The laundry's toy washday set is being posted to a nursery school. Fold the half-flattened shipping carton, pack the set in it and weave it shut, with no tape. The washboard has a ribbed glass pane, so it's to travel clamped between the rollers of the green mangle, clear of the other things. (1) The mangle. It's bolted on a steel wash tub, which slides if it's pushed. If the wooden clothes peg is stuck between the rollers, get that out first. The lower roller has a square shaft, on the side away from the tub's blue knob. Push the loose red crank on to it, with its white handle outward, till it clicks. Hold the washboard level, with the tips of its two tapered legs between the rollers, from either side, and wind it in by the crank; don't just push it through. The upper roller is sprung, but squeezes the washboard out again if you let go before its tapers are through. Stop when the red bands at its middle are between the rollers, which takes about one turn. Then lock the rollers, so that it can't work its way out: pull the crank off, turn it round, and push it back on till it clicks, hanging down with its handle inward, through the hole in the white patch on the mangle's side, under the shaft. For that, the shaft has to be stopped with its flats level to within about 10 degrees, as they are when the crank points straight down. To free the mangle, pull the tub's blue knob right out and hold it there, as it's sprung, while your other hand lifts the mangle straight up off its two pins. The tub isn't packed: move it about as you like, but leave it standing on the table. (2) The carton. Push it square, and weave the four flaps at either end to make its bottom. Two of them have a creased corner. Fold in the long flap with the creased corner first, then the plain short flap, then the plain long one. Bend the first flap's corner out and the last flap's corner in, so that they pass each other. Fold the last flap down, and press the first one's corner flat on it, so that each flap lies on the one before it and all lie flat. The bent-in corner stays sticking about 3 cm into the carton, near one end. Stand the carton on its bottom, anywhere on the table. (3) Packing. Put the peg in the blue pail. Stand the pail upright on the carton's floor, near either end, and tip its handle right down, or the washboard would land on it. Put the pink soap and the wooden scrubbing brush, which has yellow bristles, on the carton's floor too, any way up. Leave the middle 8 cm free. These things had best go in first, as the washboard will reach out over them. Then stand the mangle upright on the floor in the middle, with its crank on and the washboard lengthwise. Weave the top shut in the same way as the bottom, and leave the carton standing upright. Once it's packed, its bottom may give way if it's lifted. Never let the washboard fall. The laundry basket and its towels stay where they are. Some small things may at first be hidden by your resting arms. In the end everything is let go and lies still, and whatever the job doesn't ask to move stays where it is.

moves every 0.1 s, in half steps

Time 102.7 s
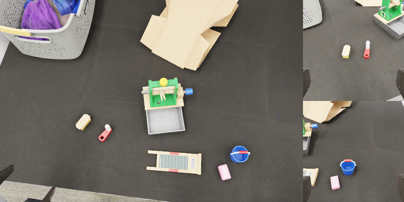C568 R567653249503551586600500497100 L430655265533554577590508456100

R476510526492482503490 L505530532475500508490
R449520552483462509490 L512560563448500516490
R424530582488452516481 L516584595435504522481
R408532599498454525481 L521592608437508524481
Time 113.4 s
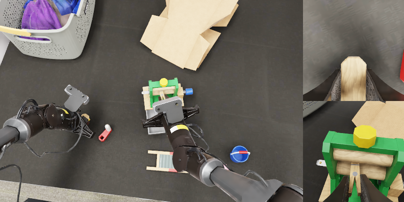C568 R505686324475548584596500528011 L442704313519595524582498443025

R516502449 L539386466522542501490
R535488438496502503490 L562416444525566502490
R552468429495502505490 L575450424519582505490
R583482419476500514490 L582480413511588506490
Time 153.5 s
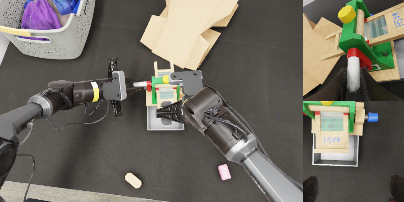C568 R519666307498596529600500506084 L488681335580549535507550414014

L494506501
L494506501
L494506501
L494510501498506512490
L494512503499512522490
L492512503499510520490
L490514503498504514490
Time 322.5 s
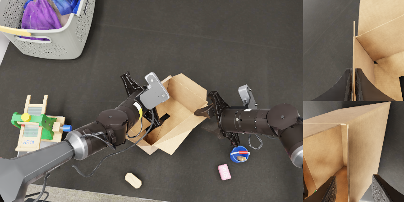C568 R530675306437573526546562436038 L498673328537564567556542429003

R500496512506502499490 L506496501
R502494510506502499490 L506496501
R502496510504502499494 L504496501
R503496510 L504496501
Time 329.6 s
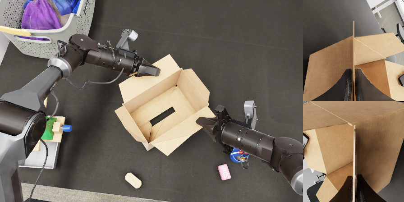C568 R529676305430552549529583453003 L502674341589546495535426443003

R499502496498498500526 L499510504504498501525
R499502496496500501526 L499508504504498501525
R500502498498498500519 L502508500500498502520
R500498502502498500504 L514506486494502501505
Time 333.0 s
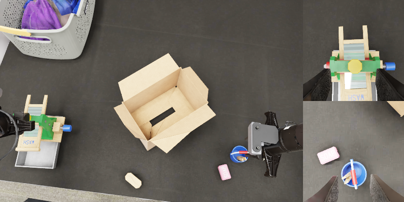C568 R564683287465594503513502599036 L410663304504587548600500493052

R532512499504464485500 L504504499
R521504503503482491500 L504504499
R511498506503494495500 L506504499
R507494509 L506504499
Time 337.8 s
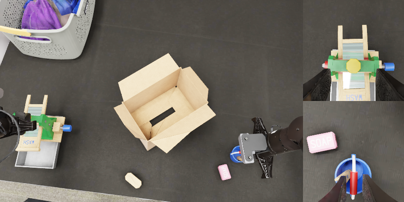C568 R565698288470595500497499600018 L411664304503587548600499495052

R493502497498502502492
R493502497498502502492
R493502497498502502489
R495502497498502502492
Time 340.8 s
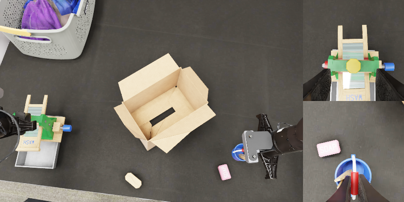C568 R563687287469595502500497600007 L411664304503587548600499495052

R481362521534550509494
R473358524533558517494
R456364531526556526494
R441370537519550531494
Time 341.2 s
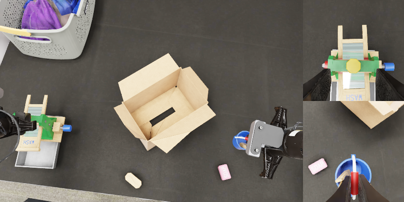C568 R558664290467590529533482593007 L411664304503587548600499495052

R418396545503540536494
R401418552492532540494
R387446556480528540494
R381466559470526539494
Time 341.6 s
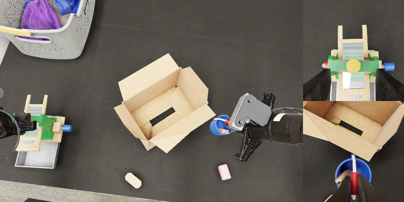C568 R541654298455585529551498586007 L411664304503587548600499495052

R381472559465528538494
R381474559463530536494
R381472559463530534494
R381472559463532534494
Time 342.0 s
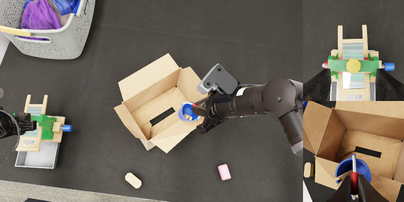C568 R521654307444581518562527573007 L411664304503587548600499495052

R381472557462532532494
R381470557462532532494
R379470557478520526494
R381468557491506520494
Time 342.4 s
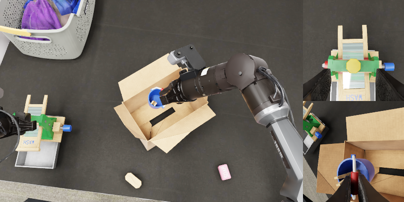C568 R501654316436576511567549555007 L411664304503587548600499495052

R421470538502500512494
R461472520505500509494
R489474508505500505494
R498472510507500505494
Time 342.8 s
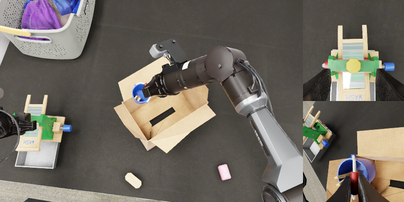C568 R494654319434575509566551555007 L411664304503587548600499495052

R499472508507500505494
R499474508507502505494
R499474506507502505494
R499474506507500505494
R499474508507502505494
R501476508507502503494
R501476508507500503494
R501474508507502505494
R501474508507500505494
R501476508507500503494
R501476508507500503494
R501476508507500503494
R501476508507502503494
R501474508507502505494
R501476508507500505494
R501476508507500503494
R501476508507500503494
R501476508507500503494
R501476508507502503494
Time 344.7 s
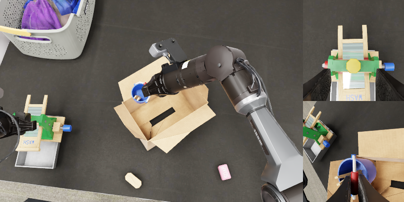C568 R493653319434574509565552555007 L411664304503587548600499495052

R501476508507502503494
R501480506507502503494
R501480506507500503494
R499510504500500498494
R494540501493500495494
R494540501493500493494
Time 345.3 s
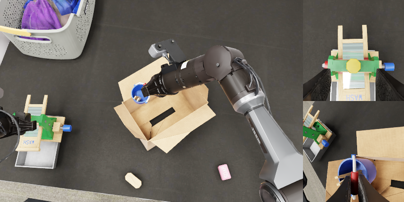C568 R493657319434575507566553554007 L411664304503587548600499495052

R494556501489502492494
R492566499486502490494
R494552501491502491494
R492558501493502491494
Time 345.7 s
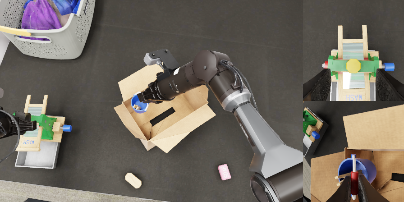C568 R492667317439579499569554549007 L411664304503587548600499495052

R492564503493500491494
R495546505497500494494
R495548505
R495552507
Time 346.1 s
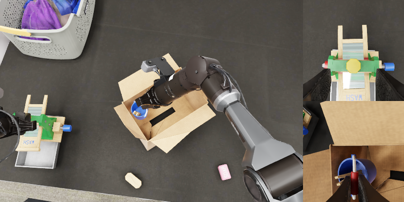C568 R491677316442581496571554546007 L411664304503587548600499495052

R493560509506500501494
R491566507506500501494
R491564507507500503494
R489558508507500503494
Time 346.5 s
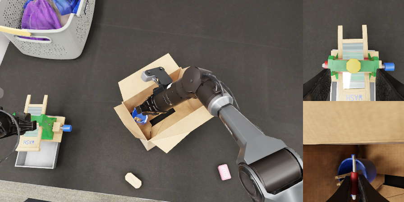C568 R491690316442582495571553546007 L411664304503587548600499495052

R491534507507500503494
R491520507507500503494
R491512507507500503494
R491510507505500503494
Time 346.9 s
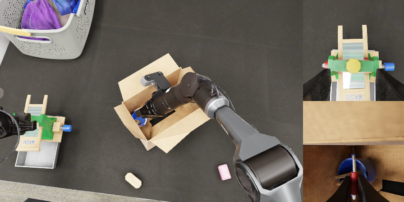C568 R490695316442581496571553546007 L411664304503587548600499495052

R493510505
R495504505
R495498505
R497498505504500501514
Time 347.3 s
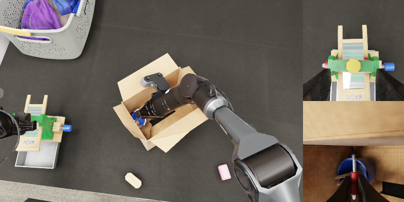C568 R490697316441581496571553546009 L411664304503587548600499495052

R497498505504500501505
R497496505
R497496507
R497496507
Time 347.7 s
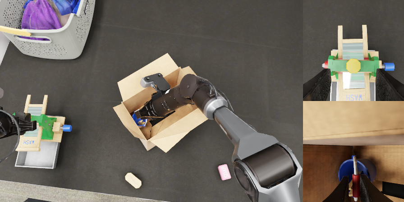C568 R490697316441581496571553546012 L411664304503587548600499495052

R497496507
R497494507
R497494507504500501511
R497494505504500501511
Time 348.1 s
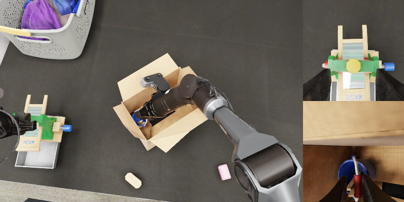C568 R490697316441581496571553546017 L411664304503587548600499495052

R497494505504500501505
R497494505
R499494504
R499494504
R499494504
R499494504
R501496506
R505498507
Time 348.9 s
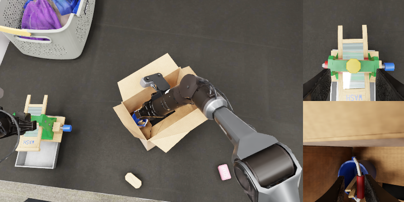C568 R489697316441581497571553547022 L411664304503587548600499495052

R510502511
R514506514
R514504512
R516504514
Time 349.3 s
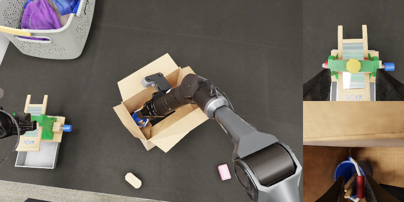C568 R491698317441581497570553548022 L411664304503587548600499495052

R516504514
R514504514
R514504514
R517504516
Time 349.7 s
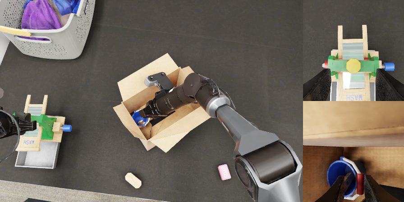C568 R492699318441581497570553548022 L411664304503587548600499495052

R515502516
R510498513
R505496509
R501494508
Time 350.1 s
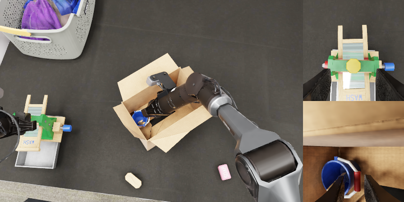C568 R494700319441581497571553547022 L411664304503587548600499495052

R501494508
R501494508
R501494508
R501494508
R503494508
R503494508
R503496506
R501496504
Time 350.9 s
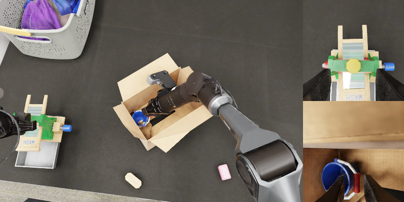C568 R494700320441581498570553548022 L411664304503587548600499495052

hold
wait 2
R504474501
R507450503
R504424497
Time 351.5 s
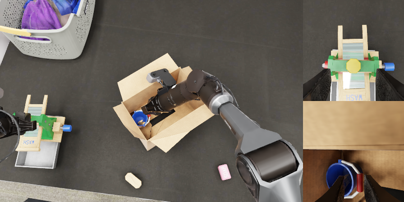C568 R494696320440580498570553548022 L411664304503587548600499495052

R501406494
R494394487
R487388480
R489382479506498501500
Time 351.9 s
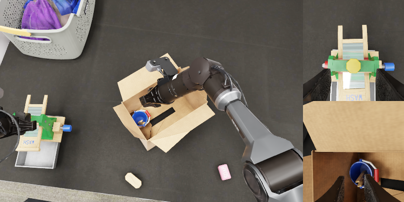C568 R493679320440580499570554547022 L411664304503587548600499495052

R491376483511498504500
R503370491520500509500
R512366498526500514500
R514406474522504511516
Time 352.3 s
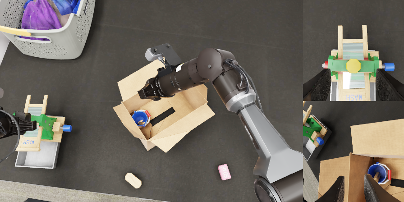C568 R492659319435576506567552553026 L411664304503587548600499495052

R512446448515508508516
R505502414517516504522
R498540393522524499515
R494558380532522499507
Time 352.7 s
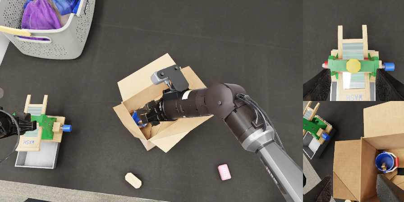C568 R493659303435574519571548552052 L411664304503587548600499495052

R494560382538518500500
R499558385547510501500
R499556387549504503500
R500560391551494500500
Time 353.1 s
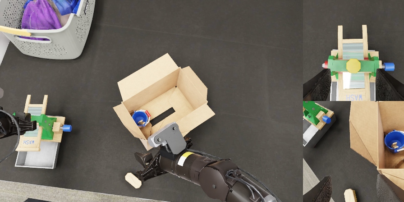C568 R493669283437569535573537557052 L411664304503587548600499495052

R500566393551488500500
R501582411549484492500
R499596425547482489500
R498612448537480478500
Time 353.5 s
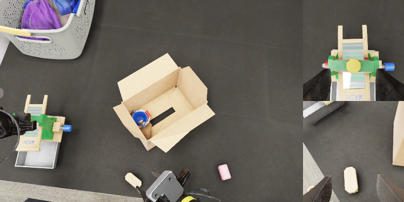C568 R493687265437562547568514572052 L411664304503587548600499495052

R498624460526482470500
R496580476515488479500
R498534490509492493500
R499504496506496501500
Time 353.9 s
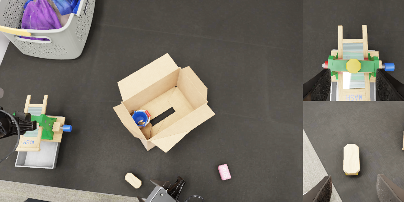C568 R493700261441566548564501577052 L411664304503587548600499495052

hold
hold
hold
hold
